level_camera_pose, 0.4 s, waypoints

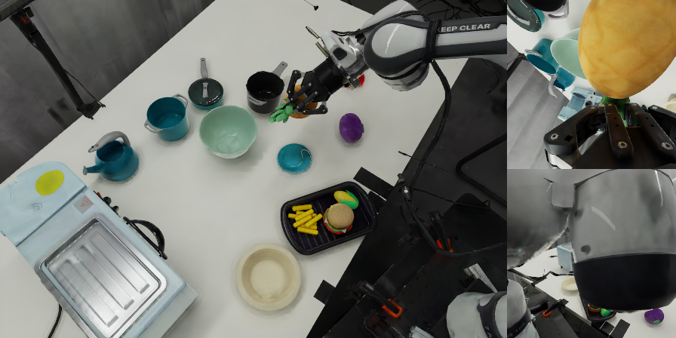R 84 698 520, -73 63 -27, 59 37 -72, 12. Camera 890, 0 89 45, 100 0 0
R521674380427563473559537428012

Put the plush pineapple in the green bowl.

R482669376415547475542528414000
